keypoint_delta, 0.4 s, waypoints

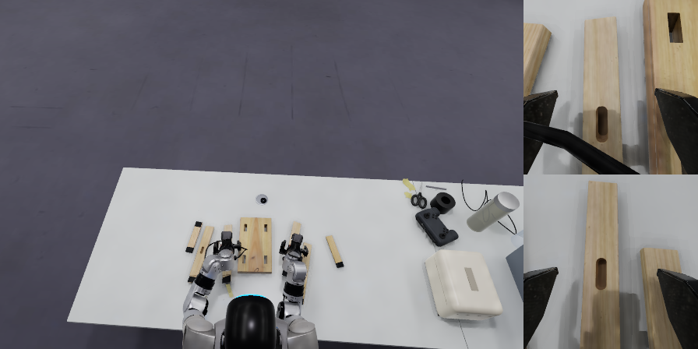R 162 1149 465, 19 71 68, 96 1 -27, 71. L -104 1155 474, -2 73 69, 100 1 3, 71. Camera 1207, 2 82 57, 100 -3 0

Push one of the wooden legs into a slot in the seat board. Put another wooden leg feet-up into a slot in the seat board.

R497499504503501497495500500 L495498504494499502503499501
